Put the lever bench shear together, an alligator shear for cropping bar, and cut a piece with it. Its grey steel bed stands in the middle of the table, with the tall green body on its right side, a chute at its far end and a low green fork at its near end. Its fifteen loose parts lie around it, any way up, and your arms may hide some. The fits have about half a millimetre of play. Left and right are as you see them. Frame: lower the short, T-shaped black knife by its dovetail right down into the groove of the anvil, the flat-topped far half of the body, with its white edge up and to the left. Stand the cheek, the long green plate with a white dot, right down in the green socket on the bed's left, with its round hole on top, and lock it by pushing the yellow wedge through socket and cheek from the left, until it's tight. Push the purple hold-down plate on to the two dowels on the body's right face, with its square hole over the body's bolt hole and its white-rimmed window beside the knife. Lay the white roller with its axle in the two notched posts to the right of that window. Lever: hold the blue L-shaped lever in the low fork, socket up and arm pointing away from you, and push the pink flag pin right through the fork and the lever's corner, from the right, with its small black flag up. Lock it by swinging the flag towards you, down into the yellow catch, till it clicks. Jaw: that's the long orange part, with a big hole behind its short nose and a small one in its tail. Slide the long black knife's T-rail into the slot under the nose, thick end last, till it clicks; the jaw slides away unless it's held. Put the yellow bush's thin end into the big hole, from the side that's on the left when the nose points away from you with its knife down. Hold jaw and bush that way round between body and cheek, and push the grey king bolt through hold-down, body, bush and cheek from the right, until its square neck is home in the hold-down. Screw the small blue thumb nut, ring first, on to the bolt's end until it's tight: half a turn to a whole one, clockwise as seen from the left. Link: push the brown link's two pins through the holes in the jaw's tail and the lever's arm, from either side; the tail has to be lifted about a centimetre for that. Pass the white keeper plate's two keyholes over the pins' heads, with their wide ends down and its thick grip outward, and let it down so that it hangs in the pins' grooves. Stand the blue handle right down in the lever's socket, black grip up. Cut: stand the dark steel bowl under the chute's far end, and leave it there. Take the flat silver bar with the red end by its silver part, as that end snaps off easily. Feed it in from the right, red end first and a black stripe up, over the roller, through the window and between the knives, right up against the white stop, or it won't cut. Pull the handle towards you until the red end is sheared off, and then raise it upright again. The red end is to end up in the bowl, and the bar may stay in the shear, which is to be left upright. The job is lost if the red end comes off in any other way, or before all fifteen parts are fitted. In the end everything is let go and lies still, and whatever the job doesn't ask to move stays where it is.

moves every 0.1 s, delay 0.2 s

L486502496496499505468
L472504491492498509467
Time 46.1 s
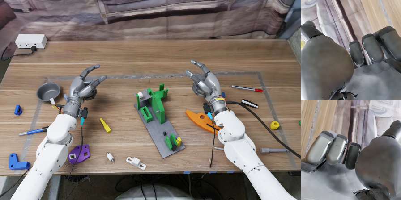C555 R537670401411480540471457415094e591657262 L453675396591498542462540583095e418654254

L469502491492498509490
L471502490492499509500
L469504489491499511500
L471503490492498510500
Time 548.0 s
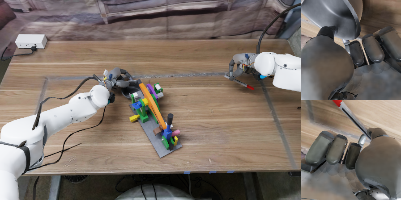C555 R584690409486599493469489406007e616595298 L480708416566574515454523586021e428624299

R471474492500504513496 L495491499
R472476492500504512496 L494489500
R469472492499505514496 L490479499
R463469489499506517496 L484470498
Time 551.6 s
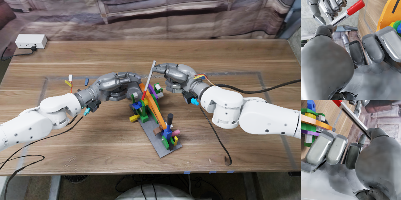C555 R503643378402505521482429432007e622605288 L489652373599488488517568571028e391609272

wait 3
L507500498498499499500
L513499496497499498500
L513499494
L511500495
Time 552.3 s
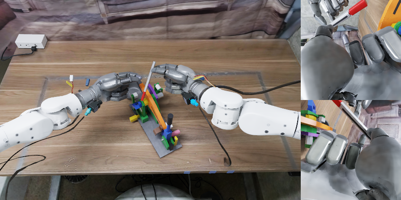C555 R503644377402504521483428432007e622606288 L491652372598487489518569570028e392609273

L510500497
L511500497
L510500497
L508500498
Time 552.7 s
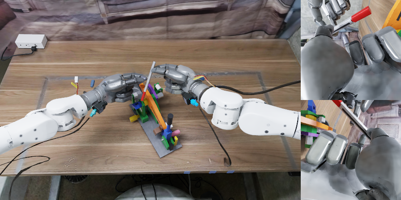C555 R503644377402504521483428432007e622606288 L495651371598485489518570569028e392610273

L508500497
L508500497
L508500497
L506500498500500500473
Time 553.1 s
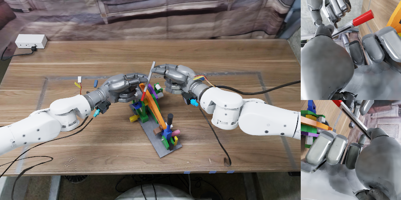C555 R503644377402504521483428432007e622606288 L497651371598485489518570569028e393610274

L503501499499500500473
L502501498500500500492
L502500498500501500493
L502500498500501500493
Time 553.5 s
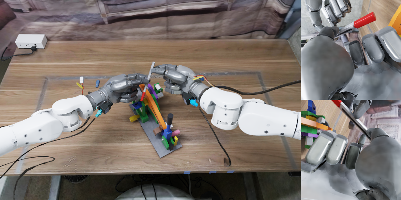C555 R503644377402504520483428432007e622606288 L499651371598485489518570569010e393611274

L502500498
R501499502 L502500498
R501499501 L502500498
L502500498
R501499501 L502499499
R501499501 L502499499
L502499499
L502500498
L502500498
R501499501501501500523 L502500499
R501499501501501500523 L502500499
R500499501500500500514 L501500499
R498501499 L497500502
L497500502
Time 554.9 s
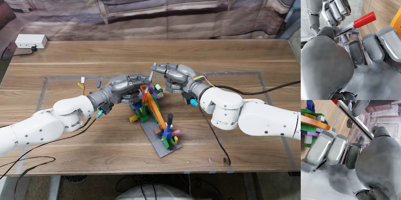C555 R503643378402504521482429432024e622606288 L500651370598485488519570569010e393611275

L498500502
hold
R505500498
R511499496
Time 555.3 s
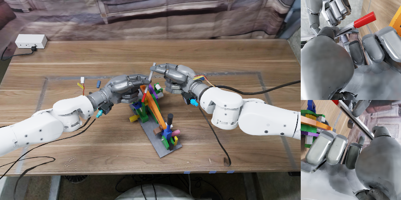C555 R503644378402504521483429432025e622606287 L499651370598485488519570569010e393611275

R523499494
R530499492
R520501495 L491500500503502506493
R505501497 L483501500505505513493
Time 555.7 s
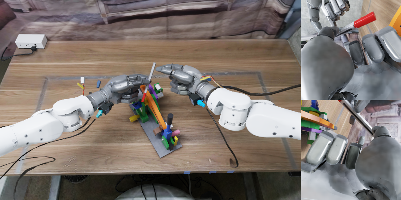C555 R510643376402504521483429432025e625604284 L499651370598485488518570569010e393610274

R498501497 L481498502507506516493
R499501498 L484496501507506516493
R500502498 L488496501507507515493
R500502499 L489497501507507515493
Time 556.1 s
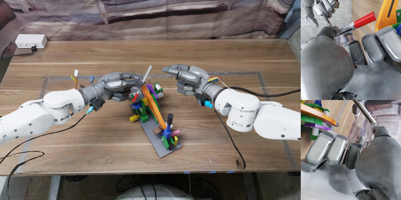C555 R513643376402504521483429432025e627602280 L494653370598502483512569572010e391606273

L491497502507506515493
L492496502507506516493
L495495500507507515493
L496495501508507515493
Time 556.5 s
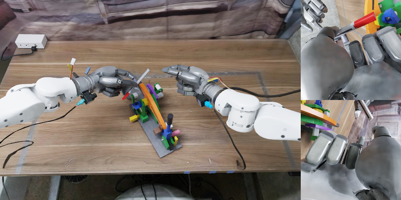C555 R513643376402504521483429432025e627603280 L489653370592529474502564577010e390600273

L498497500507507515493
L501497500507507515493
R502501499502497493500 L504497499507507516493
R505502497505493486500 L505498499507507516493
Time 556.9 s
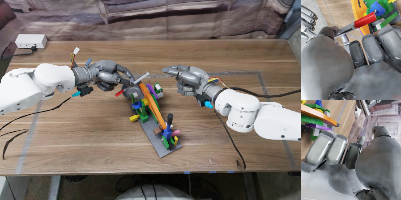C555 R513643376402504521483429432025e627603280 L486653370582549470496557582010e390595275

R507499499506492483500 L508497499507507515493
R506498500506492483500 L509498498506507515493
R505496500506491484500 L510499498506508516493
R506496500506491484500 L511499498507508516493
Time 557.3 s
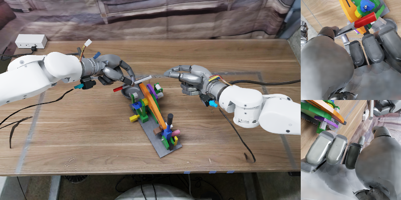C555 R515646374403522512477437426025e628599280 L487653370563571469491547588009e392591280

R507497500507492483500 L514499498507507515493
R507498500507492484500 L515500498506507515493
R505498499506492484500 L517500498506508516493
R505498499506492484500 L517500498507508516493
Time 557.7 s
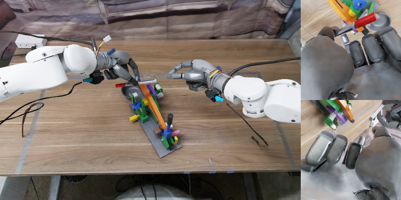C555 R517646373410543503473450418025e629595281 L491654370541586470490537592009e397586287

R503496498506491485500 L520500498506507515493e526489523
R503497498505493486500 L519501498505506514493
R502497499504495490500 L516500498504505510493
R497500499503496493500 L508499500502502505493
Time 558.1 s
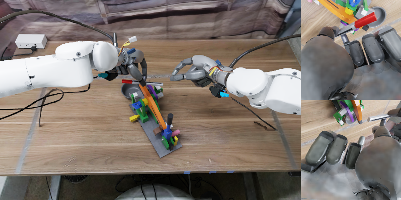C555 R520647373422562498473463411025e628592282 L497654371518595475491527596009e405581296

R495505499502497494500 L501500500
R494506498501497495500
R495505499501497496500
R496504500502498496500
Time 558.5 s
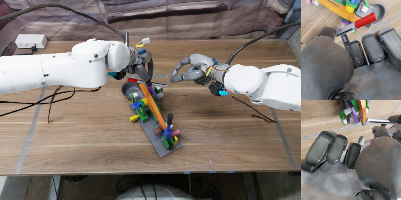C555 R519649372429570496475470408025e627591285 L500654371511597477492524597009e410579300

R496505500502498496500
R496503499501498497500
R498501499
hold
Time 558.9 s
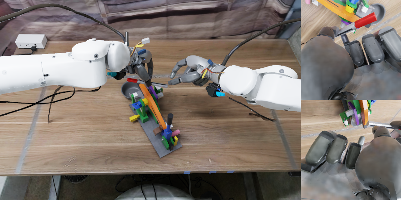C555 R518651372432574496476473407025e625591287 L500654370511597477492524597009e410579300

R500498501
R500498501
R500498501
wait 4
R494504500500501500500
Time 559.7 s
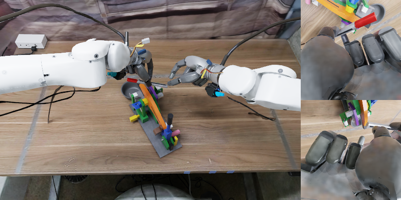C555 R518651372433574495476473407025e625591287 L500654370511597477492524597009e410579300

R489508500499501501500
R488510499497501501500
R493509500
R494506501
R495506500499501501500
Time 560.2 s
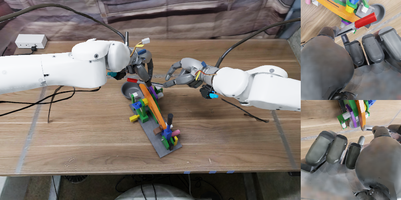C555 R514653372433574495475471407025e623592290 L500654370511597477492524597009e410579300

R496505499
R497505499
R495506500
R495506500
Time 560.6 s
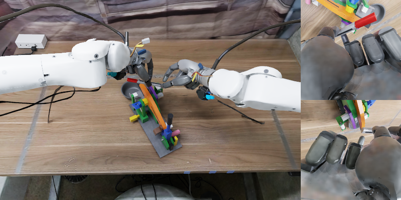C555 R512655372432574495475471408025e621593292 L500654370511597477492524597009e410579300

R498505499499500500474
R500503499499500500474
R505504502500502499492
R505504502500502499492
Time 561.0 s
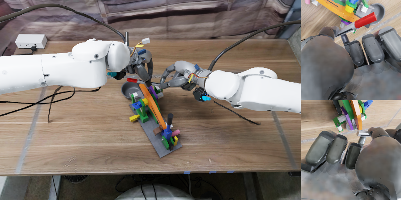C555 R509656371432573494476470408010e620594293 L500654371511597477492524597009e410579300

R505504502500501499492
R505504502
R505504502
R505504502
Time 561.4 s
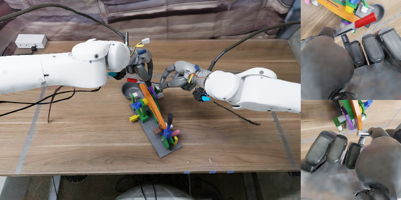C555 R509656371432573495476470408010e620594293 L500654371511597477492524597009e410579300

R505504502
R505504502
R505504502
R505504502
R505503502
R505503502 L501500500500500500520
R505504502 L501500500500500500520
R505503502 L500500500500500500513
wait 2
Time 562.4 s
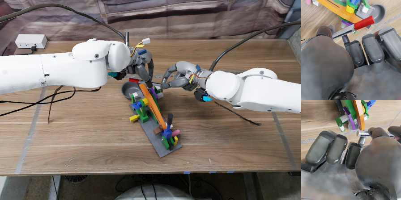C555 R511657372432574495474470408010e620594293 L500654370511597476492525597023e410579300

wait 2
L499495502
L499490503
L498480506
L497472508
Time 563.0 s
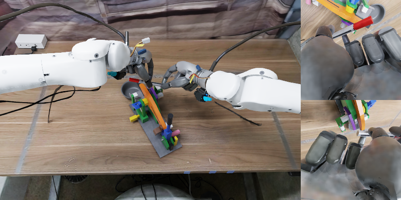C555 R511657372432574495474470408010e621594293 L500653370511597476492525597024e410578300

R513505502502497499492 L498479507
R527510504504494498492 L500491504
R537516505504494498492
R522513501502497499492
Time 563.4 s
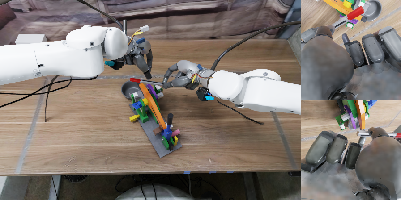C555 R514657373433574495478474406010e622594291 L499646372511597477492524597024e410575299

R520514505502496499492
R523514510505492498492
R536519516506493497492
R523515509503497498492
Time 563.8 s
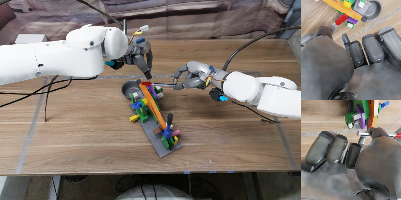C555 R523661375435576494486480403010e626595284 L499646372511597477492524597024e410575299

R518515513503496498492
R517516519506492498492
R524520525506492497492
R520522528506492497492
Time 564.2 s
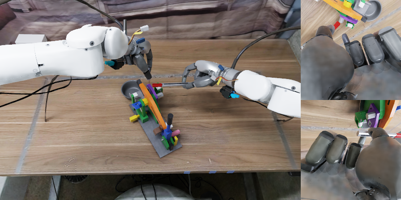C555 R530665380437578494493486401010e627597282 L499646372511597477492524597024e410575299

R513520532507492497492
R511520534506492497492
R508518535506493497492
R505517536506494497492
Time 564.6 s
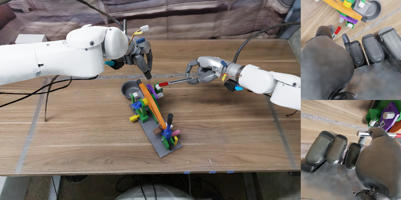C555 R536673392441581493508498400010e620602291 L499646372511597477492524597024e410575299

R502515532505495497492
R503511523503497498492
R501512515502499499492
R496514509502499499492
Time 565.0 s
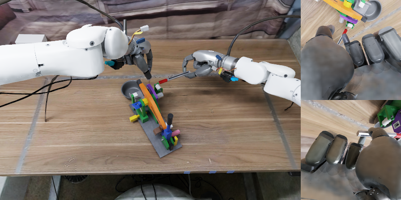C555 R535678404444583494519506402010e607609301 L499646372511597477492524597024e410575299

R493513505
R494510505
R496508505501500500492
R496507503
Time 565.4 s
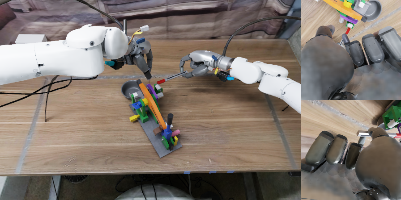C555 R532683407445583495521507402010e599613305 L499646372511597477492524597024e410575299

R497507503501499500492
R497506503
R497507503
R499506502
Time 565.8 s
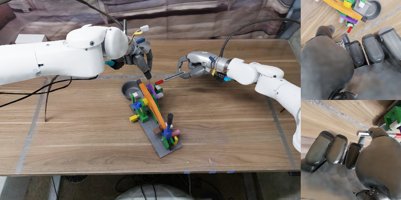C555 R530685409445583495522509403010e594615307 L499646372511597477492524597024e410575299

R499503501
hold
hold
hold
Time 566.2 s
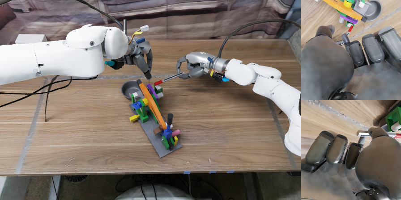C555 R530686409445584495522509403010e590617308 L499646372511597477492524597024e410575299

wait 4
R497503499498498499492
R495506498497497498492
R498505500498499498492
R502504501498500498492
